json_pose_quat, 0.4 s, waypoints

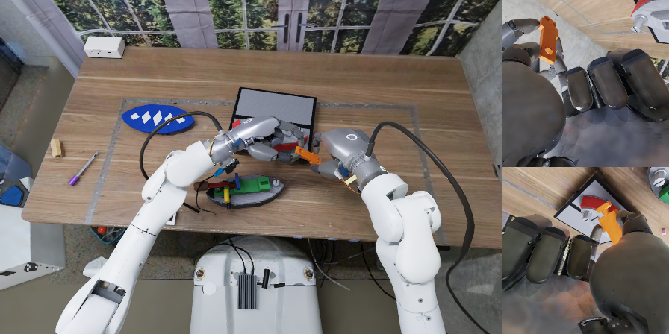R 445 -161 208, 16 14 -98, -97 23 -12, 23, tips -65 -147 226, -65 -182 227, -31 -144 132, -12 -150 119, 3 -158 114. L 454 -115 234, -30 -81 -51, 93 -36 2, 19, tips -64 150 219, -64 178 220, -29 146 128, -12 151 120, 5 160 111. Camera 121 -9 855, 42 1 -91, 0 -100 -2
{"right": {"position": [0.445, -0.161, 0.208], "rotation": [0.105, -0.621, 0.776, 0.006], "gripper": 0.023, "thumb": [-0.065, -0.147, 0.226], "index": [-0.065, -0.182, 0.227], "middle": [-0.031, -0.144, 0.132], "ring": [-0.012, -0.150, 0.119], "little": [0.003, -0.158, 0.114]}, "left": {"position": [0.454, -0.115, 0.234], "rotation": [0.286, 0.719, 0.489, -0.402], "gripper": 0.019, "thumb": [-0.064, 0.150, 0.219], "index": [-0.064, 0.178, 0.220], "middle": [-0.029, 0.146, 0.128], "ring": [-0.012, 0.151, 0.120], "little": [0.005, 0.160, 0.111]}}

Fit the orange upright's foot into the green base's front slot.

{"right": {"rotation": [0.104, -0.622, 0.776, 0.006], "gripper": 0.043, "thumb": [-0.070, -0.140, 0.228], "index": [-0.068, -0.190, 0.229], "ring": [-0.012, -0.150, 0.120]}, "left": {"position": [0.454, -0.114, 0.233], "rotation": [0.287, 0.719, 0.489, -0.402], "gripper": 0.000, "ring": [-0.012, 0.151, 0.121]}}
